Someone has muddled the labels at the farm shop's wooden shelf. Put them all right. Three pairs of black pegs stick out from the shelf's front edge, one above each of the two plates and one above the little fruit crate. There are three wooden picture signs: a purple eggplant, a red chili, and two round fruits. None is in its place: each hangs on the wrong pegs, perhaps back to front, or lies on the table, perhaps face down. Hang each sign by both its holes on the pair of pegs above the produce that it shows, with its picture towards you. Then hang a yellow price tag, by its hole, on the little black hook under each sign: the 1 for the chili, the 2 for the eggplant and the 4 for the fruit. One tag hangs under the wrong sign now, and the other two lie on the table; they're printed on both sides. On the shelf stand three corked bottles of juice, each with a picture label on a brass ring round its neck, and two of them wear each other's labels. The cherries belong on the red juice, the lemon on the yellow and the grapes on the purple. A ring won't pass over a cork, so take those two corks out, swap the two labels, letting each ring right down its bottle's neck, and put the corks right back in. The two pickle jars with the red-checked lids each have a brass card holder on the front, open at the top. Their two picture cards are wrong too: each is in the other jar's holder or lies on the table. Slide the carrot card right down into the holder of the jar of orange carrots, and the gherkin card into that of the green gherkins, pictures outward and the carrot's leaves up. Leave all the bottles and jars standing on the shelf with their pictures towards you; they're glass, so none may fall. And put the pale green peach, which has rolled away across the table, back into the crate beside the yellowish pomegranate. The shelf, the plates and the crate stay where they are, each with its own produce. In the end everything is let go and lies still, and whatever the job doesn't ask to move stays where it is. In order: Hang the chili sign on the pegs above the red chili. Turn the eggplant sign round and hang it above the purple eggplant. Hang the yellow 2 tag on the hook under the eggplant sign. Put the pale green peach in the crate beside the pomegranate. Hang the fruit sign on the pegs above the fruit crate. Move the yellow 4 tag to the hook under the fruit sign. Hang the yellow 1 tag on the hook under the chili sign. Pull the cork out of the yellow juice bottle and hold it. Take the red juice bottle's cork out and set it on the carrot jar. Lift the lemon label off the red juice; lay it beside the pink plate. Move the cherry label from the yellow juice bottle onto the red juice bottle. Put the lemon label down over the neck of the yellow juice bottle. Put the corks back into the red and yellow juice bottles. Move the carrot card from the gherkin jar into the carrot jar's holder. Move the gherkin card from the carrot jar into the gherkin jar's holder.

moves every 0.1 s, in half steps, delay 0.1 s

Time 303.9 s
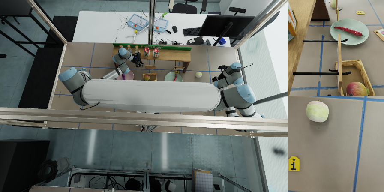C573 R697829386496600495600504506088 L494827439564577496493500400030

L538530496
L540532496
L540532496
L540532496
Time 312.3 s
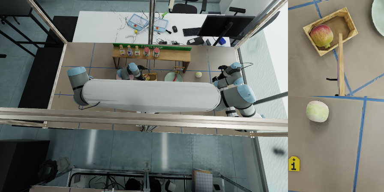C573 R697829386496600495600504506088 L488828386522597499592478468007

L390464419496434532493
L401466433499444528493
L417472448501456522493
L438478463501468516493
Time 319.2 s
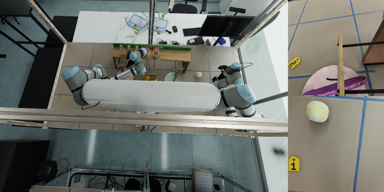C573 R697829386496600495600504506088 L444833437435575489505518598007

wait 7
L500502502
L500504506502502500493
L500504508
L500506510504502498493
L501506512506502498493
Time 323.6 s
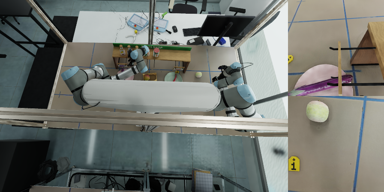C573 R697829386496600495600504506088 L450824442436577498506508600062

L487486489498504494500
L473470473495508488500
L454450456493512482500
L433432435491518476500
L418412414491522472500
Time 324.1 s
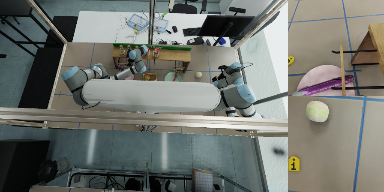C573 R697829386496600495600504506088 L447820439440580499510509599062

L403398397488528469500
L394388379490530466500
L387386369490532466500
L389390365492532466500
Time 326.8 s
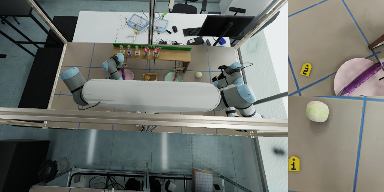C573 R697829386496600495600504506088 L423816409473596506547508588062

L484686457495518482500
L473686443495518482500
L461682432495518482500
L450674420493518480500
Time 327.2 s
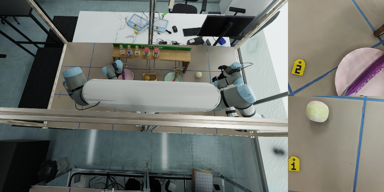C573 R697829386496600495600504506088 L421838403480598506555506584062

L440664411493518480500
L431650403493516480500
L423634398493516480500
L419616398493514482500
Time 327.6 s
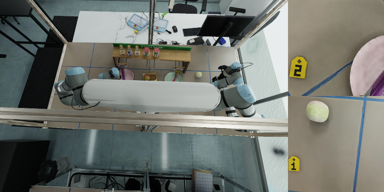C573 R697829386496600495600504506088 L414858393489599505561503579062

L417598400493514484500
L417580406493512484500
L424564416493510486500
L430550425493508488500
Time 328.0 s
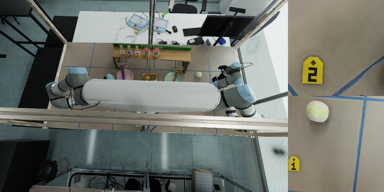C573 R697829386496600495600504506088 L404869381496600502565501576062

L443536441496506490500
L458526456496504494500
L473516471
L485510483
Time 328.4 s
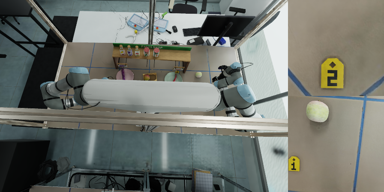C573 R697829386496600495600504506088 L398873374499600500567500574062

L492506490
L496504496
L498504498
hold
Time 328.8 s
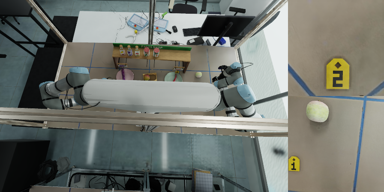C573 R697829386496600495600504506088 L397874373500600500567500574062

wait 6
L496506504
L492516506
L488524509
L485528511
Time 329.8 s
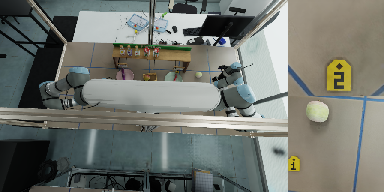C573 R697829386496600495600504506088 L396875373499600500567501574062

L488524509
L486524509
L488522509
L488520509
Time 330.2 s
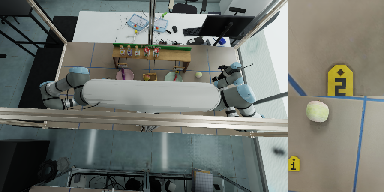C573 R697829386496600495600504506088 L394878374500600500567501574062

L490518506
L494516506
L496514504
L498512504
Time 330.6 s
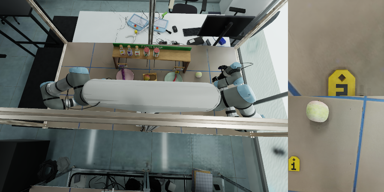C573 R697829386496600495600504506088 L393881375500600500567501574062

L500512504
L500512502
L500510502
L500506502
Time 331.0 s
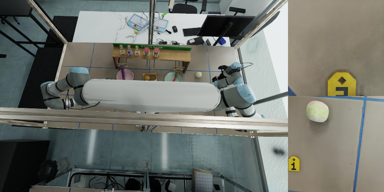C573 R697829386496600495600504506088 L393882375500600500567501574062

L500504502500502498471
L500502502500502498471
L502500500500502498471
L502500500
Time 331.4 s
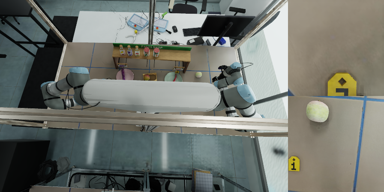C573 R697829386496600495600504506088 L393883375500600499568500574051

L500500502500500500482
L500500500500500500490
L500500500500500500490
L500500500500500500490
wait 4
L500488500
L500478500
L500466500
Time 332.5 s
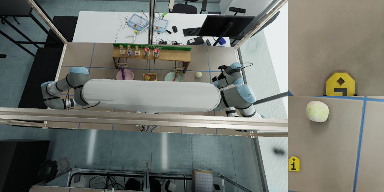C573 R697829386496600495600504506088 L393882375501600500568500573043

L498458500
L498466500
L498476500
L498486498
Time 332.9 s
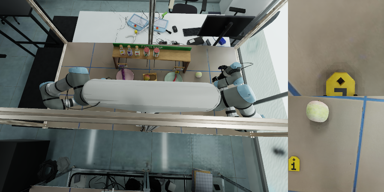C573 R697829386496600495600504506088 L393878376501600500568500573043

L498492498
L498496498
hold
hold
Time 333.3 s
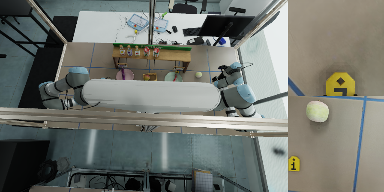C573 R697829386496600495600504506088 L393877375501600499568500573043

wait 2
L502502506502502500490
L509498518510508502490
L520492539522520503490
L535482560536530504490
L552468582548542506490
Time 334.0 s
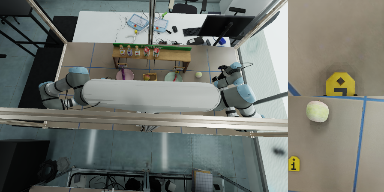C573 R697829386496600495600504506088 L394876378500600505571497570043

L567452597558550507490
L575434604565554509490
L581418606569556511490
L583408600569552513490
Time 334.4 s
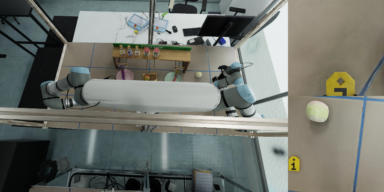C573 R697829386496600495600504506088 L401871390500596529584484552043

L579404590563546513490
L568410573555538513490
L553428553541528510490
L536450534526518507490
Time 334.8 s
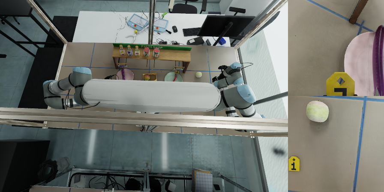C573 R697829386496600495600504506088 L410860400503585552593479530043

L523470519516510503490
L514484509508506502490
L508492504
L506496502
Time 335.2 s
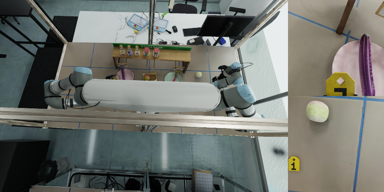C573 R697829386496600495600504506088 L412857402503582557595479525043

L506498502
L504498500
L504498500
hold
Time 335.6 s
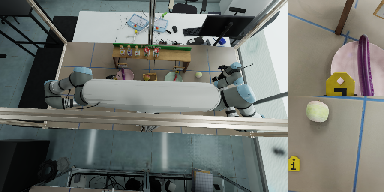C573 R697829386496600495600504506088 L412856403504582557595479524043

hold
L504502508504502502490
L516508531516508505490
L533514562531516510490
L551518594549526516490
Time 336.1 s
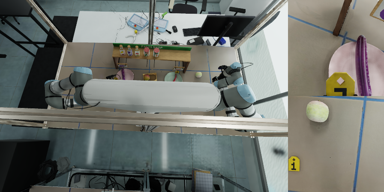C573 R697829386496600495600504506088 L414856405504580560595479521043

L568514615563530523490
L580506624575532528490
L584494620580530534490
L581484604578524536490
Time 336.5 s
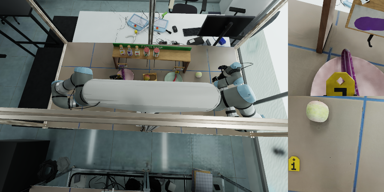C573 R697829386496600495600504506088 L423858418507561579599484504043

L570478581570516533490
L551480556553510527490
L532486534535506518490
L517492519521502511490
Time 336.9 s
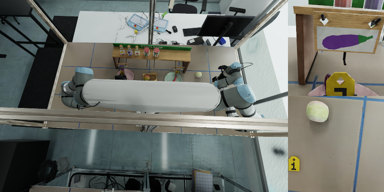C573 R697829386496600495600504506088 L431855428507539592600497494043

L508496510510502505490
L502500504506500504490
hold
hold
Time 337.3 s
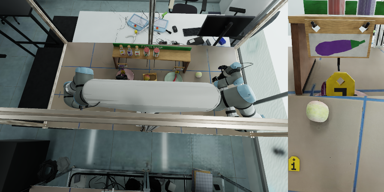C573 R697829386496600495600504506088 L432854429506534594600500493043

hold
hold
hold
hold
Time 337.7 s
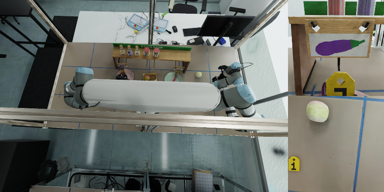C573 R697829386496600495600504506088 L432855429506534594600500494043

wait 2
L500498504498500498490
L500494508
L501492512496500498490
L501488516
L501486516496502500490
L499486516496502500490
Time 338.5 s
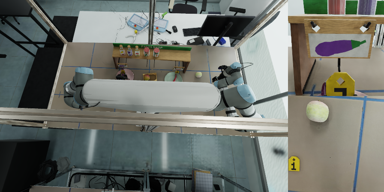C573 R697829386496600495600504506088 L432854430506535593600500494043

L501488516
L499490514
L499494512
L500494510
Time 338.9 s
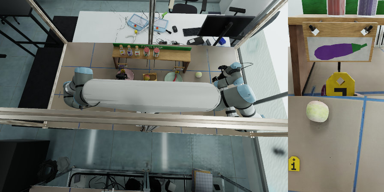C573 R697829386496600495600504506088 L432853432507537593600500493043

L501496512
L503498512
L503500514
L501502514
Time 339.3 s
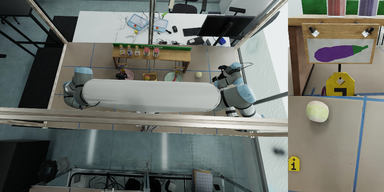C573 R697829386496600495600504506088 L432853433507537593600500493043

L501502514
L501502514
L501502512
L501502512
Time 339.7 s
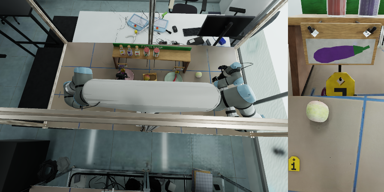C573 R697829386496600495600504506088 L432854434507537593600500493043

L500502510
L502504510
L502504510
L502504510
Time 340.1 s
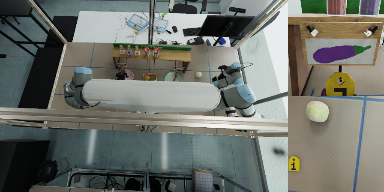C573 R697829386496600495600504506088 L432854435507537593600500493043

L500502508
L500502508
L500502508
L500502508
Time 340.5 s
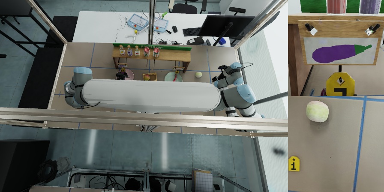C573 R697829386496600495600504506088 L432855436507537593600500493043

L500500508
L500500508
L500500508
L502502510
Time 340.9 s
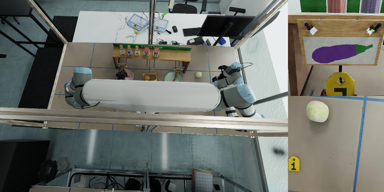C573 R697829386496600495600504506088 L432855437507537593600500493043

L502502508
L502500506
L500500506
L500498504
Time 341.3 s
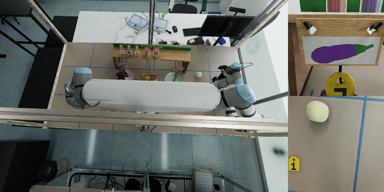C573 R697829386496600495600504506088 L432856438507537593600500493043

hold
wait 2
L500498502500500500519
L500500500500500500519
L500500500500500500519
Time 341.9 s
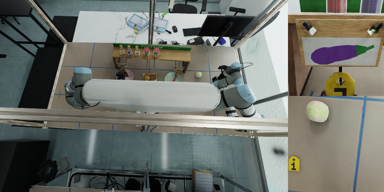C573 R697829386496600495600504506088 L432855438507537593600500493043

L500500498500500500519
L500500498500500500514
hold
hold
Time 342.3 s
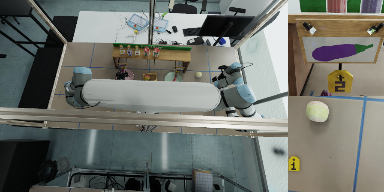C573 R697829386496600495600504506088 L432855438507537593600500493062

hold
L502488492
L501454474498500500500
L500406450
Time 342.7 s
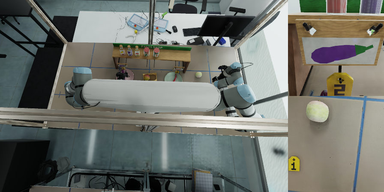C573 R697829386496600495600504506088 L432854437507537593600500493062

L496354428496498500500
L494318414494498500500
L490306414
L488332428
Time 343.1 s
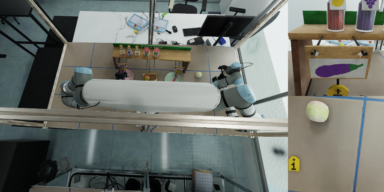C573 R697829386496600495600504506088 L432837429506538592600499493062

L492380450
L493426470
L495462486
L498482494
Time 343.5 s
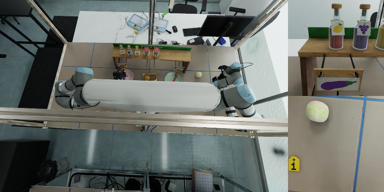C573 R697829386496600495600504506088 L431823423506539592600499494062

L498492498
hold
hold
hold
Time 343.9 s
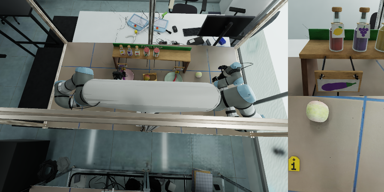C573 R697829386496600495600504506088 L431822423506539592600499494062

R502504502
R504512508502500494500
R509528518503502488500
R512544531505504478500
R514562547511504471500
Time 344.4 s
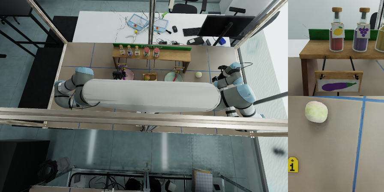C573 R697831387499600496600501505088 L431822423506539592600499494062

R511576564516506465500
R504586580524508465500
R491594595532510464500
R475598605540510468500
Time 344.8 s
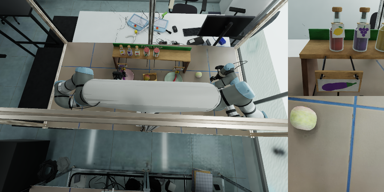C573 R699841394514599502599486502088 L431822423506539592600500494062

R453600610549512476500
R433598611557512483500
R413592608562514495500
R397584599564514505500
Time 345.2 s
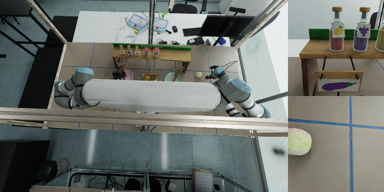C573 R694853408525594521597476494088 L431822423506539592600500494062

R384574586563516515500
R379564572559516523500
R381552556553514527500
R390542542548512530500
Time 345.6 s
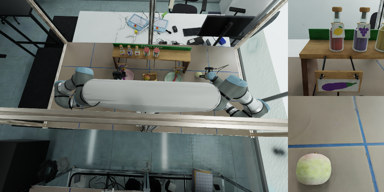C573 R680861418522587543597484482088 L431822423506539592600499494062

R407532529537510526500
R431522517527508521500
R454514510517506515500
R472508505510504509500
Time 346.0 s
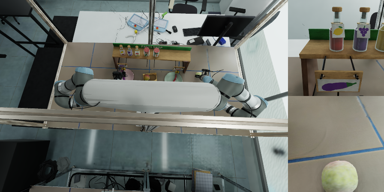C573 R670865421515582555597497477088 L431822423506539592600499494062

R486504503506502506500
R492502502
R496500502
hold
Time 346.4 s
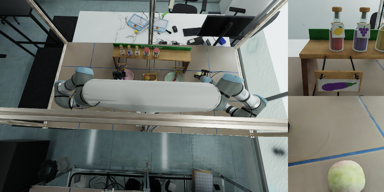C573 R668865421514581557597500476088 L431822423506539592600499494062

hold
hold
R502508508
R507516516
R509522522
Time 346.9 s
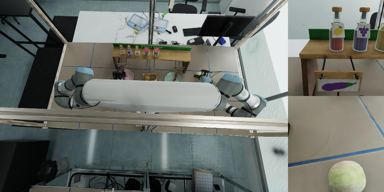C573 R668866422514581557597500476088 L431822423506539592600499494062

R511526527
R513528529
R514528531
R514528531
